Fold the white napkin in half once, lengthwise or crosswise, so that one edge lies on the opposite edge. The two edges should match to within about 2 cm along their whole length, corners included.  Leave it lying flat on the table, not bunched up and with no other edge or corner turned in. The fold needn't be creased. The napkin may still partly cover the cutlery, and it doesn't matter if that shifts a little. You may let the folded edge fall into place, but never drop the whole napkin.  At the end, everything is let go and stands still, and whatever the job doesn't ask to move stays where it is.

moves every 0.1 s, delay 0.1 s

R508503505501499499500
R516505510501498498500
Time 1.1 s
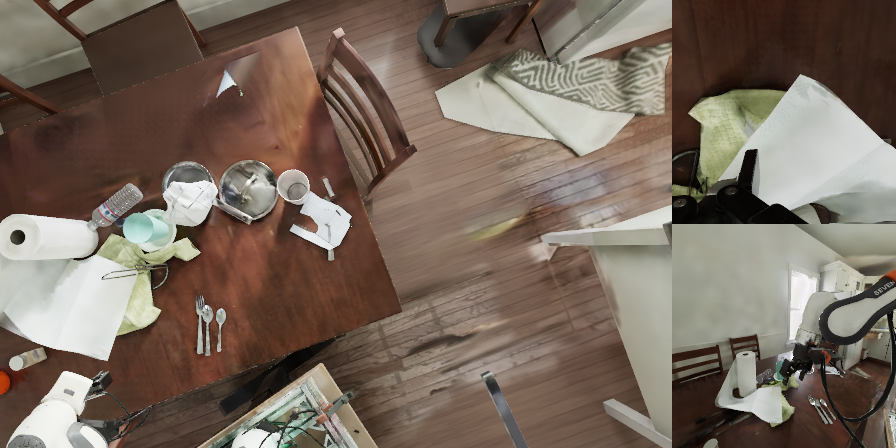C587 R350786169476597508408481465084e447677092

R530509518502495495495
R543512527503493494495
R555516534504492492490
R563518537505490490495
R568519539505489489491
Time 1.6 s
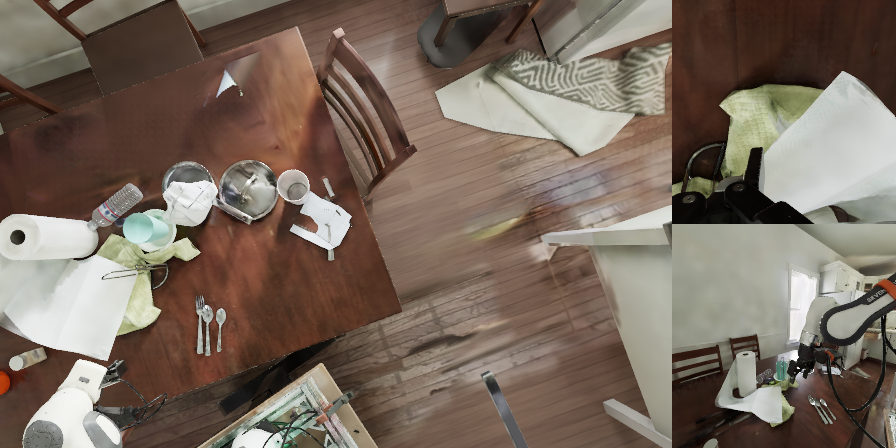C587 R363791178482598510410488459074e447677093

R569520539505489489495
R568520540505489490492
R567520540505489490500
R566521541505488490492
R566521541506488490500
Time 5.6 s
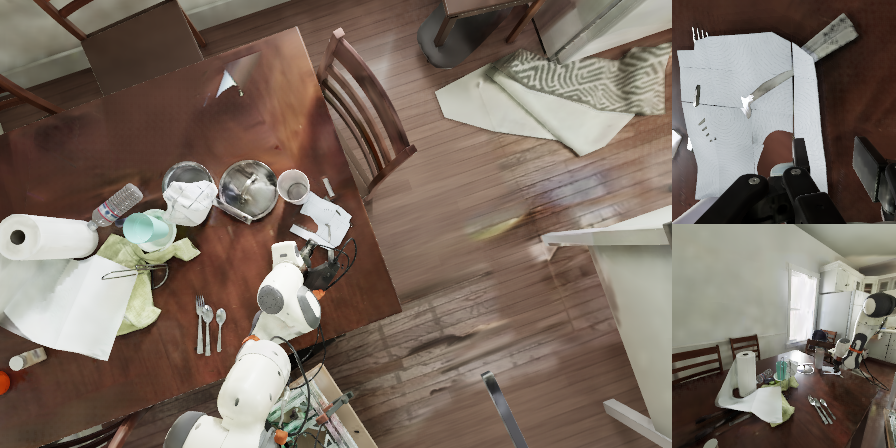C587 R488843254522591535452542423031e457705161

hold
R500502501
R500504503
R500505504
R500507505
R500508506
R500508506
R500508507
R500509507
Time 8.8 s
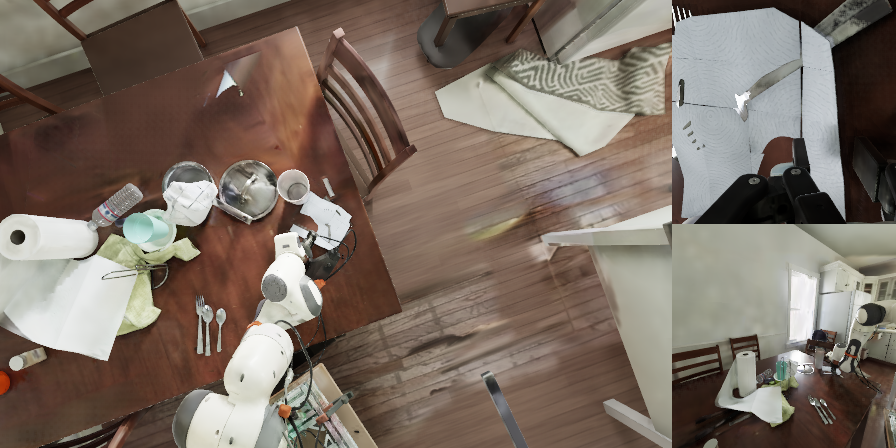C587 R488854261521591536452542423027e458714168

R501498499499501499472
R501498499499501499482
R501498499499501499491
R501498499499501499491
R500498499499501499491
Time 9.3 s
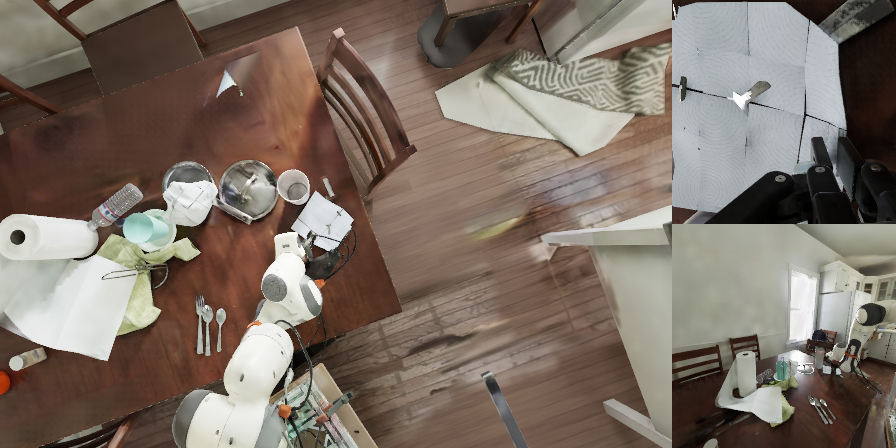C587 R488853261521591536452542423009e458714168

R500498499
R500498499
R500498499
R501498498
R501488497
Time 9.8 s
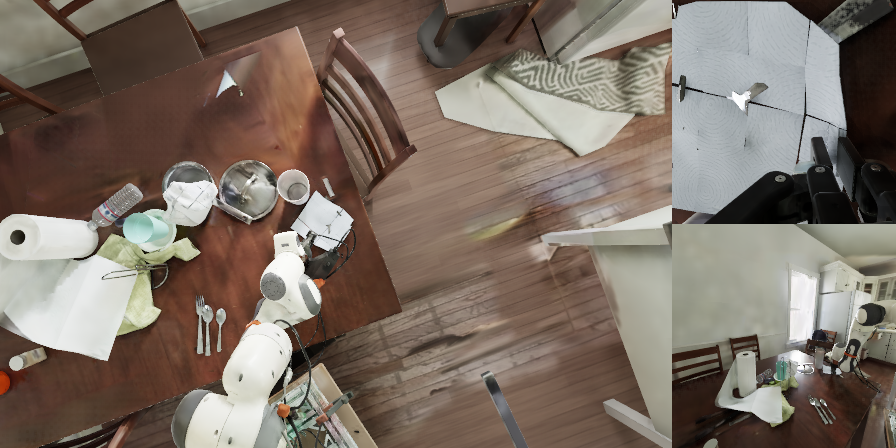C587 R488854261522591535452541423009e458713167

R501479495
R497463489501501501491
R494452482502501503491
R487443470503500506491
R482439462503500508491
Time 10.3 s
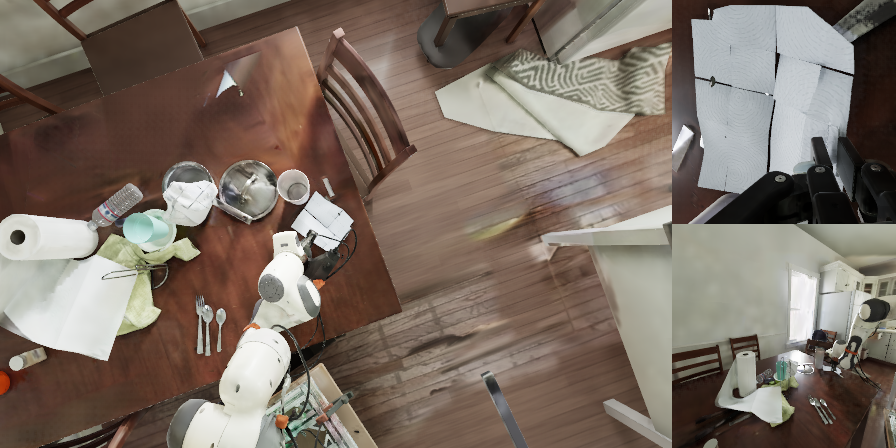C587 R487840260521590538449543426009e458705159

R473443452503499509491
R466448445504498509491
R459457441504497509491
R453462440505497510491
R450472441505497509491
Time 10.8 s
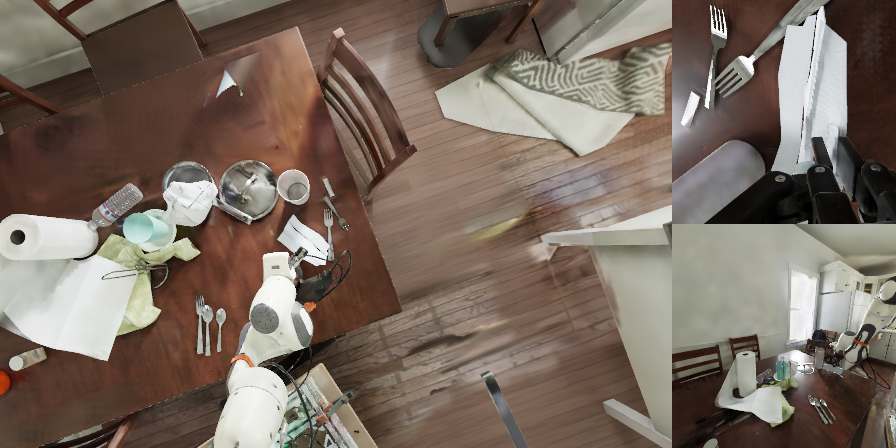C587 R477825247512590542444541428009e458691145

R450479443505498507491
R454485449505498505491
R456488456504499505491
R464490467504500504491
R474490476503499503491
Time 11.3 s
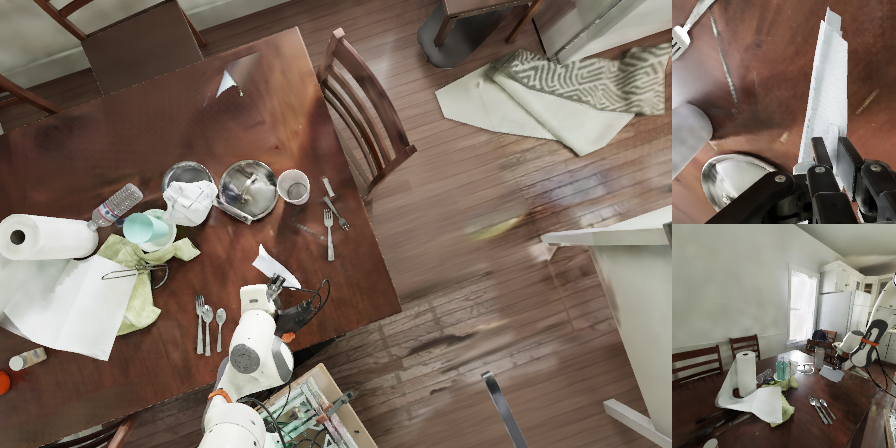C587 R461821230506589545442539428009e451684133

R487491485503499501491
R495492492503498501491
R501493496503498500491
R502494498503498500491
R502494499503498500491
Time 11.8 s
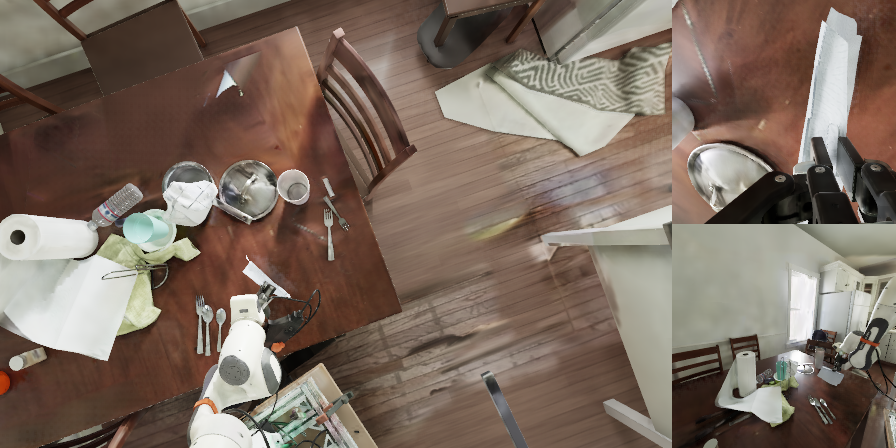C587 R457821227505589545441539429009e448682129

R501494499503497500491
R500495499502498500491
R500497499
R501498499
hold
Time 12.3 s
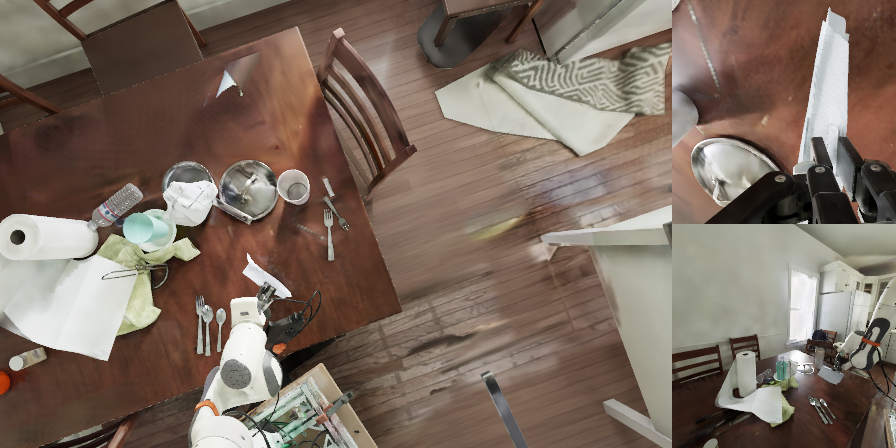C587 R457819227504588547442540429009e448682129

hold
hold
hold
R498501501
R498501501
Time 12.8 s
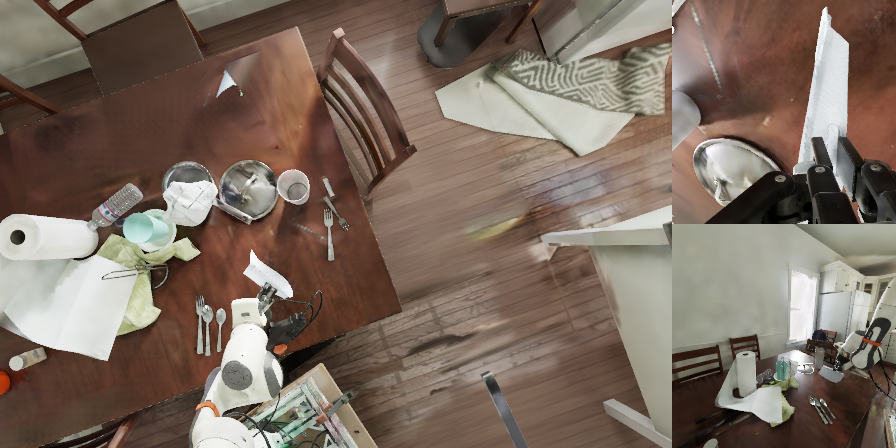C587 R458819226504588547442541429009e448682128

hold
hold
hold
hold
hold
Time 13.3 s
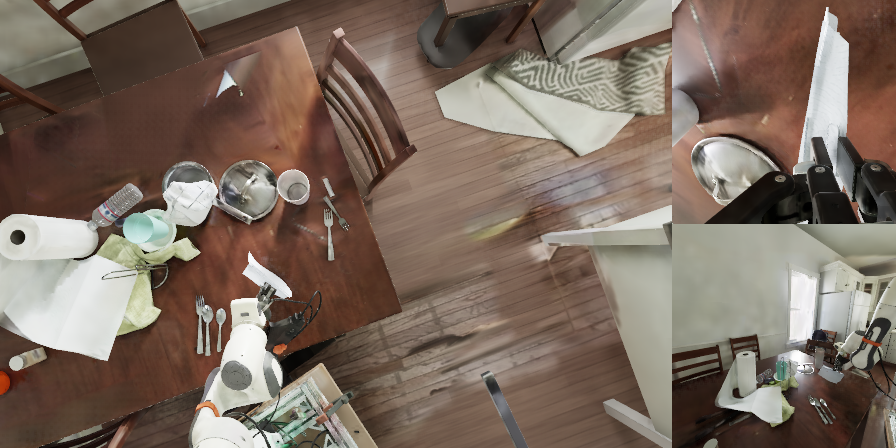C587 R458819226504588547443541429009e448682128

hold
hold
hold
hold
hold
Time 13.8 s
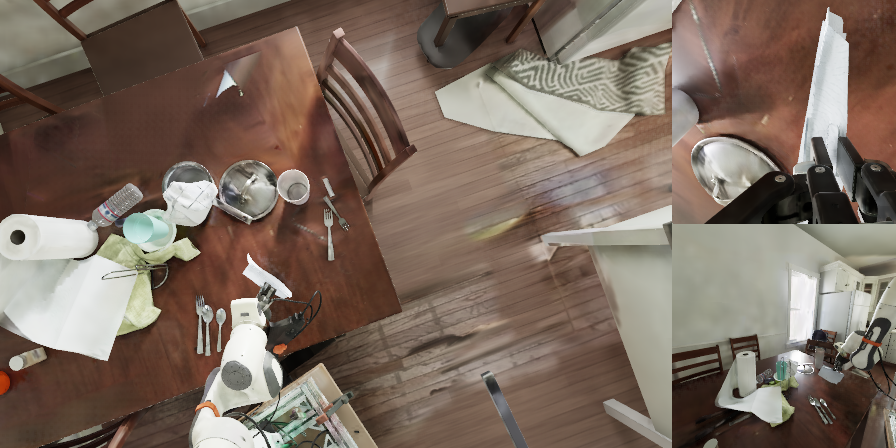C587 R458819226504588547443541429009e448682128

hold
hold
hold
hold
hold
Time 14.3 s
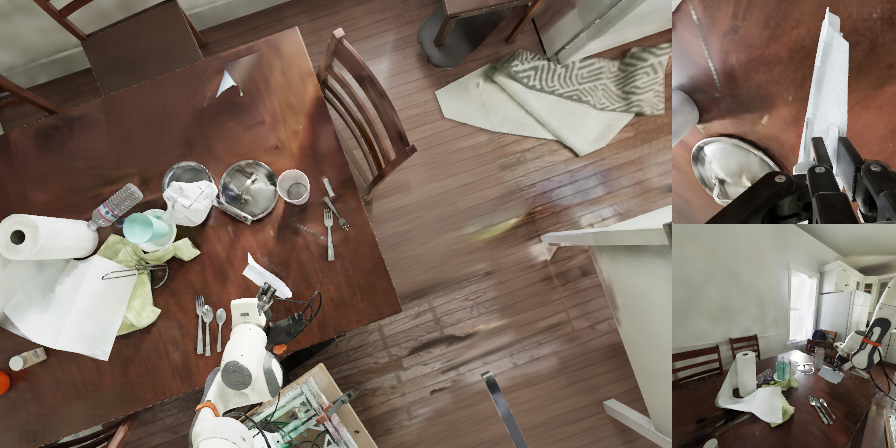C587 R458819226504588547442540429009e448682128

hold
hold
hold
hold
hold
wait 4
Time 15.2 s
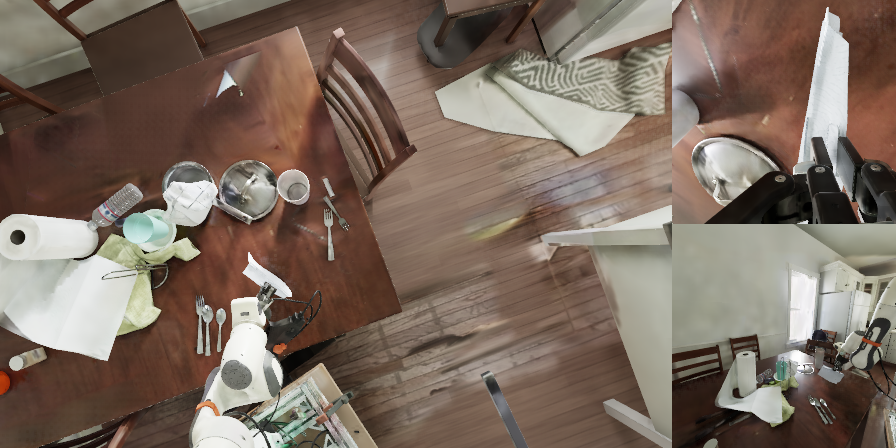C587 R458819227504588547442540429009e449682130

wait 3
R503507504
R506515508
R514520521
R521522532
R527523542
R530523548
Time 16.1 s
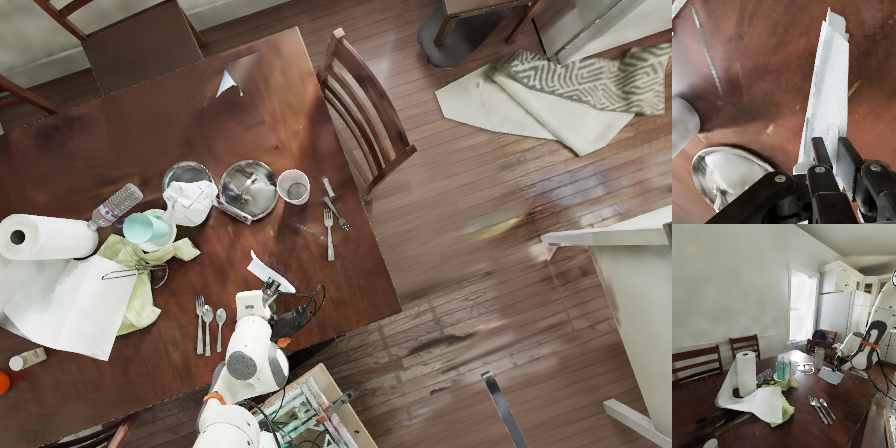C587 R462824232505589546443540429009e451686137

R529526550500500499491
R527528549499500497491
R523532545496499494491
R519534541494499490491
R515533535493499489491
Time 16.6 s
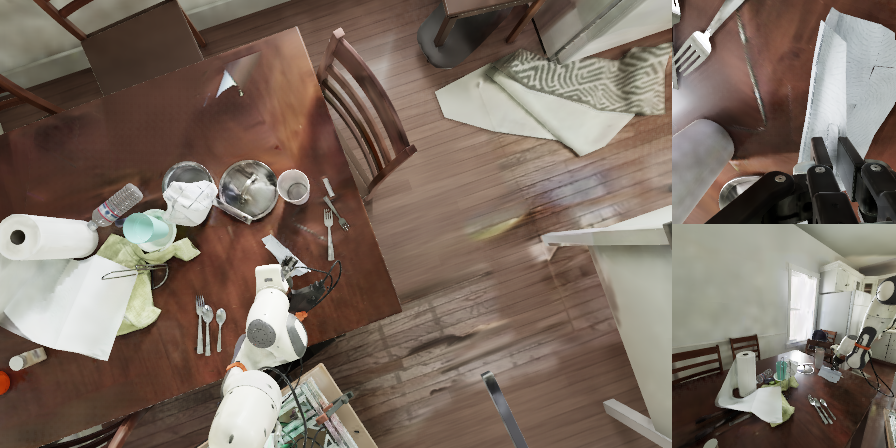C587 R473835249510590543445541427009e455696151

R513531530493499488491
R510525524494500490491
R510520519496500492491
R508512513498500495491
R507506507499501497491
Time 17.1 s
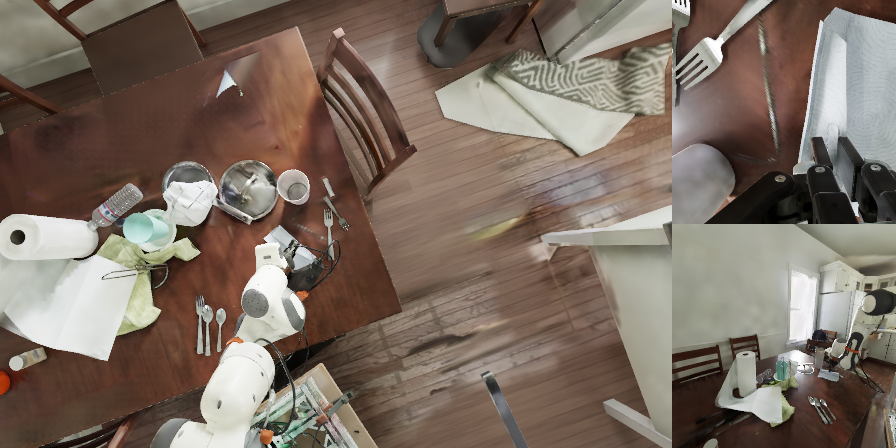C587 R475843255518591538450541424009e452703159

R506502504
R505499502
R503498501
R502499500
hold
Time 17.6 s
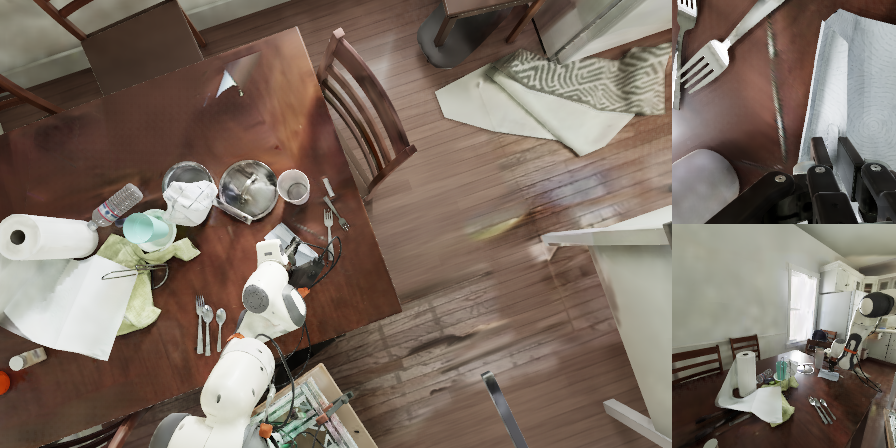C587 R477843257519591537450542424009e451704161

hold
hold
R496498492499499499491
R493497485499499498491
R488495477498499498491
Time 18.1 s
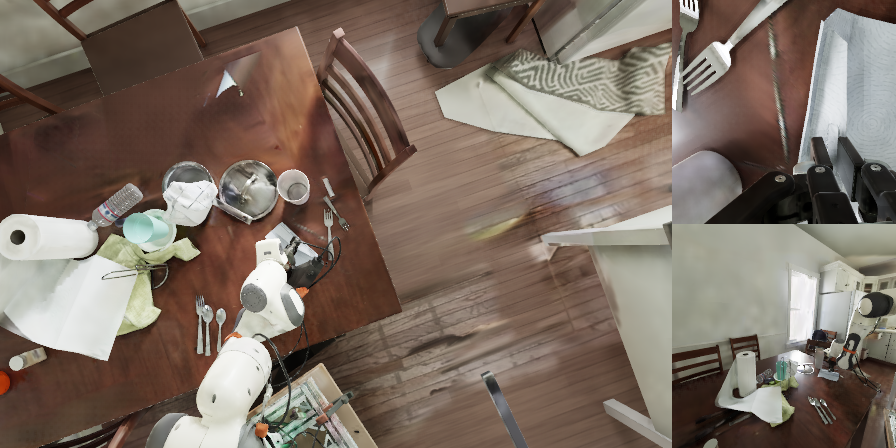C587 R476843256521591537450542424009e448704161

R482492471498500498491
R479494468
R479495466
R479500466
R481505467
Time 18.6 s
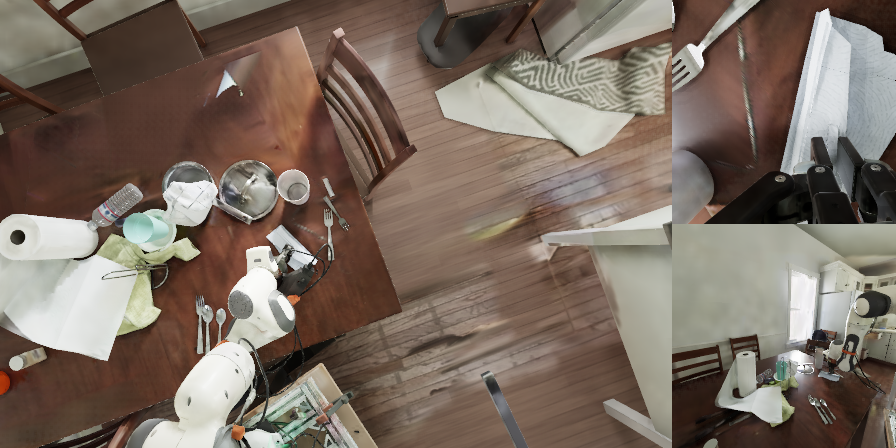C587 R471844248524591535452542423009e439703159

R483508470
R486511475
R488513480
R490516483
R492516485
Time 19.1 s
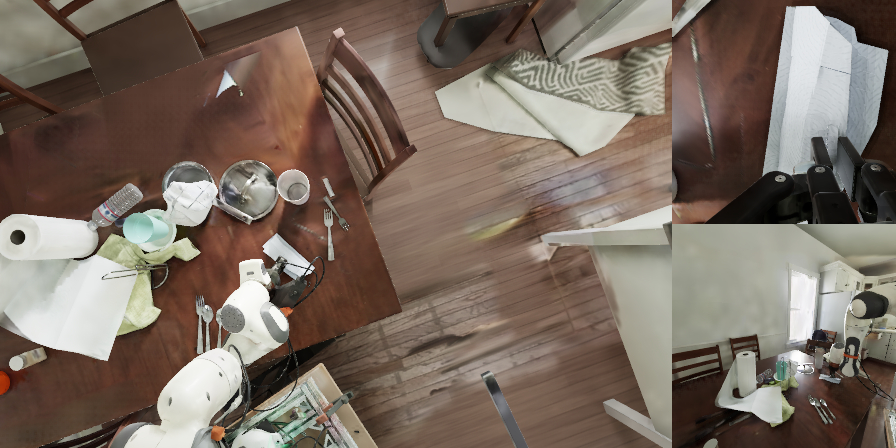C587 R467847241524591534452542423009e432703158

R492515487
R494510490
R495506493
R497503495
R498501496
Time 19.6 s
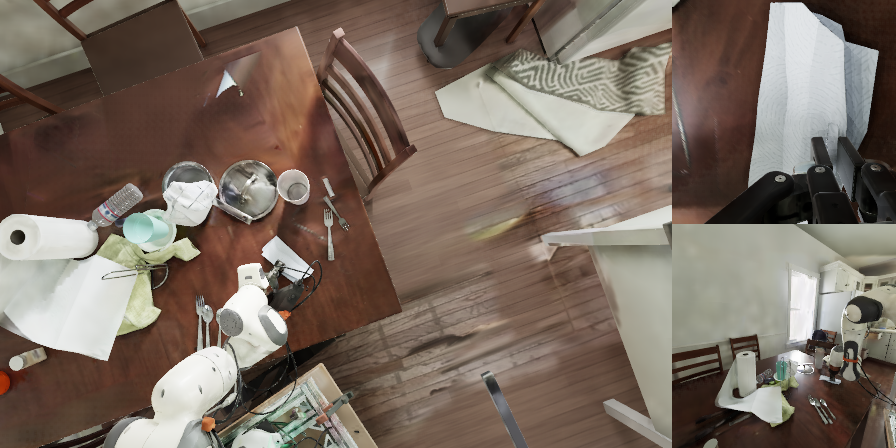C587 R465851239524591534452542423009e428706160

R498500496
R497501496
R497501495
R498501496
R499501498
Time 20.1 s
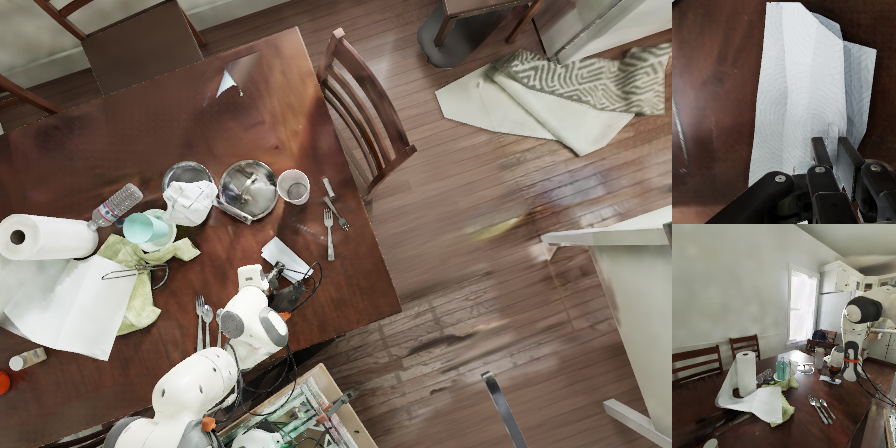C587 R465851238523591535451542424009e428706160

hold
hold
hold
R500500500500500500515
R500500500500500500515
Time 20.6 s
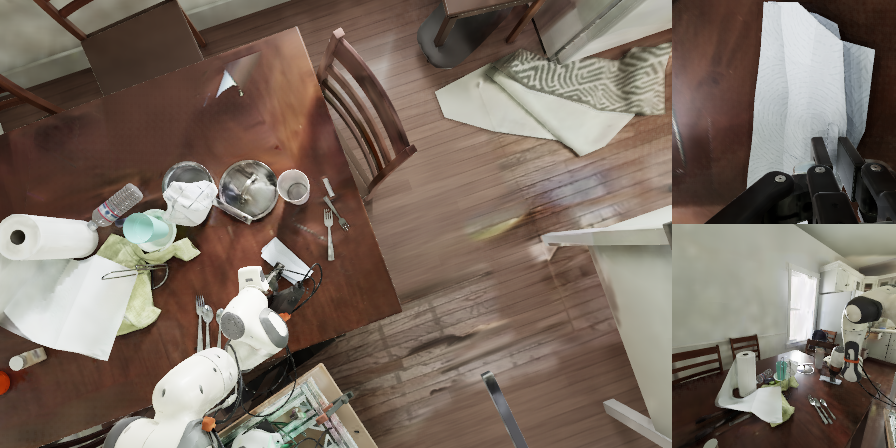C587 R465851237523591535451542424013e428706160

R500500500500500500515
R500500500500500500506
hold
hold
hold
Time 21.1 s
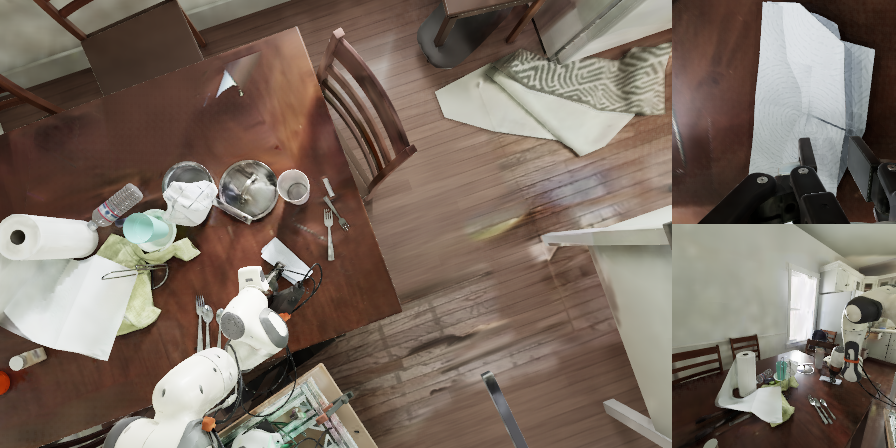C587 R465851237523591535451542424024e428705159

R500500500
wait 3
R499490498
R497481495
R494465488500499500515
R491451480499499500515
R489441470498499499528
R489435461498499499518
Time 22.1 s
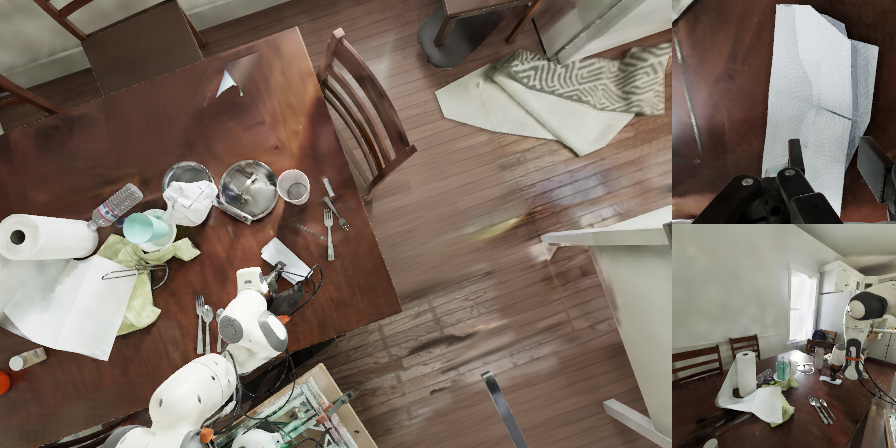C587 R465842236523590537450544425039e429699153

R489439459497498500526
R488446458497498501519
R488461463496498502514
R490472470497498502505
R490484478497499503500
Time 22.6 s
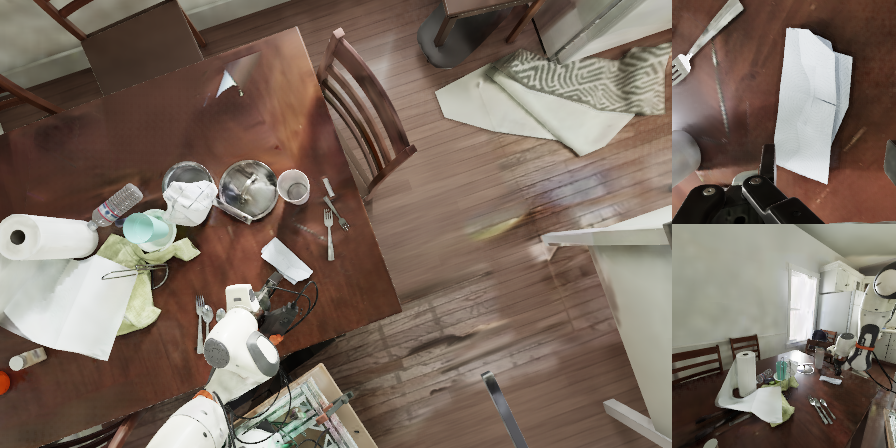C587 R463824227524590537452545425070e432686135

R493492485497499502500
R495496491
R496497494
R497497496
R497497497
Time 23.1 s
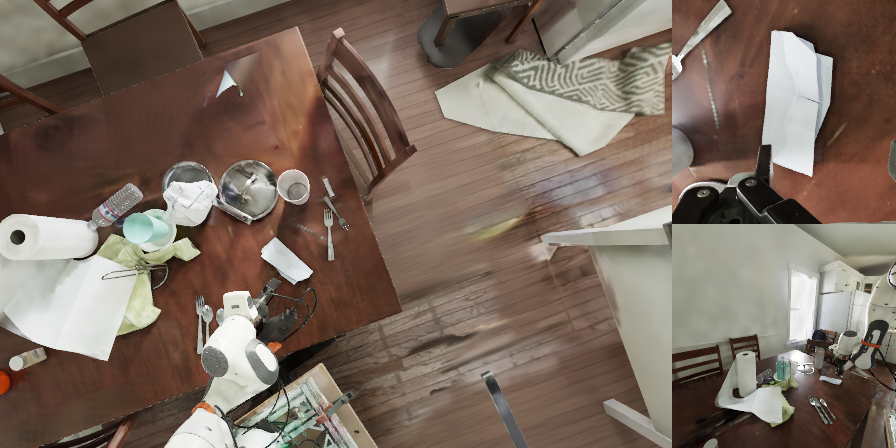C587 R462823224523590536451543424069e436683129

R498497498
R499497499
R500498499
hold
hold
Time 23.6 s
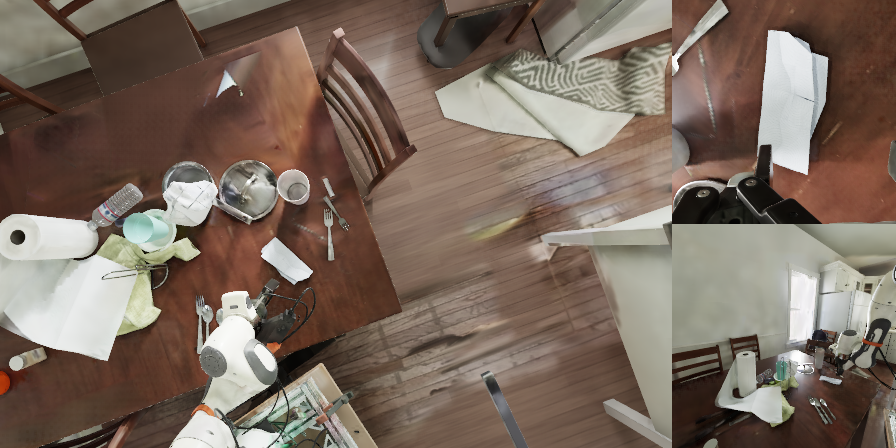C587 R461822223522591535451542424069e438682128

hold
hold
hold
hold
hold
hold
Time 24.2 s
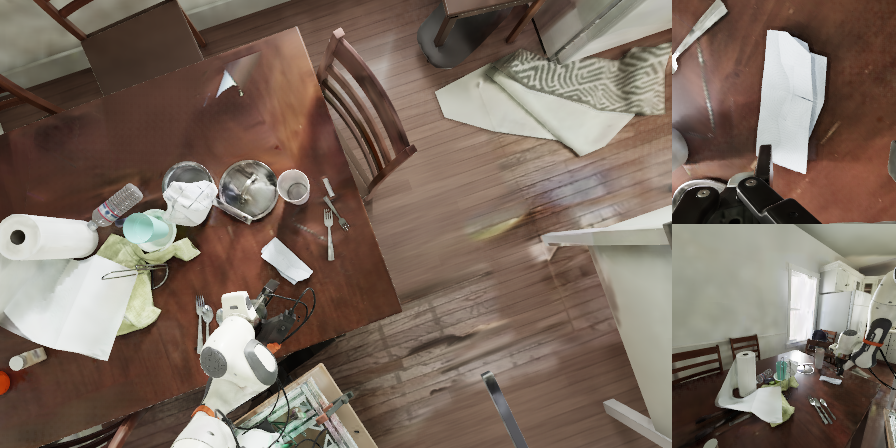C587 R461822223522591535451542423069e438682128

hold
hold
hold
hold
hold
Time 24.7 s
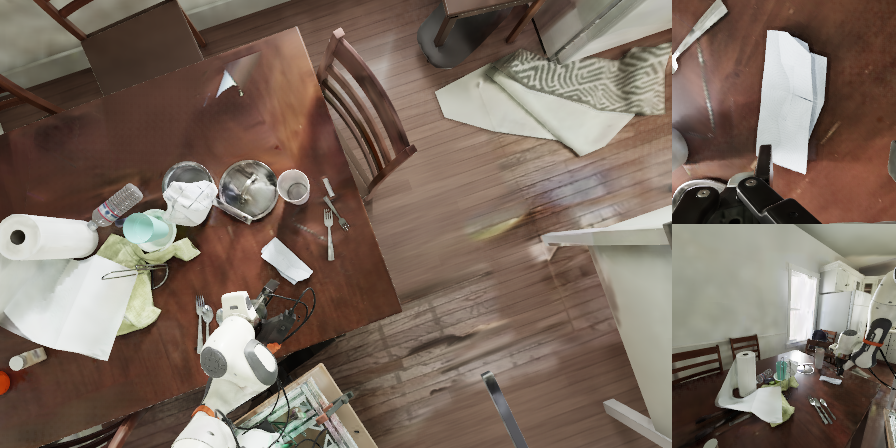C587 R461822223522591535451542423069e438682128

hold
hold
hold
hold
hold
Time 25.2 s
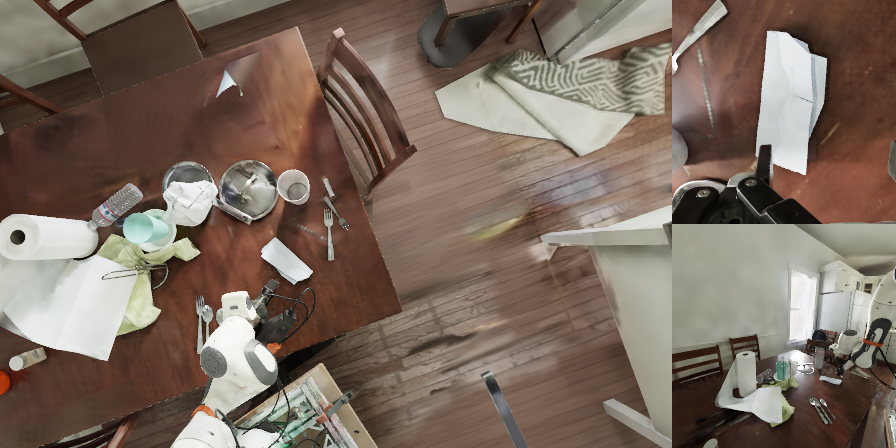C587 R461822223522591535451542423069e438682128

done
